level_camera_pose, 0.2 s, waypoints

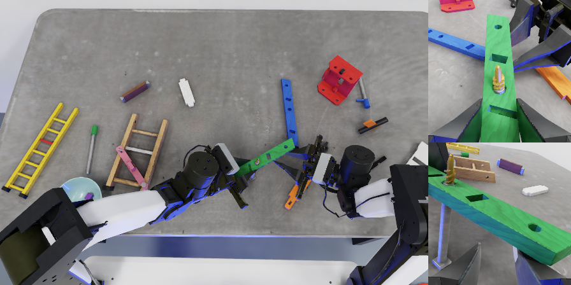R 165 767 305, -88 21 42, 39 -18 90, 26. L 83 738 267, 77 46 44, 49 1 -87, 26. Camera 839, 0 91 41, 100 0 0
R541692326412521542539482590026 L521684317577546544549501413026

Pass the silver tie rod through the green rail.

R541692326411521542538481590026 L521694317576548543549501413000
